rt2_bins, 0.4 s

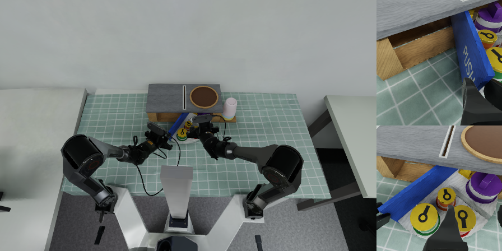R 317 -73 127, 76 20 -62, 26 -97 0, 54. L 295 77 76, 71 -45 -54, -52 -85 2, 20. Camera -162 -24 914, 52 0 -85, 3 -100 2

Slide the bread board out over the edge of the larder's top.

0 170 131 139 138 130 155 121 123 130 141 111 132 141 195
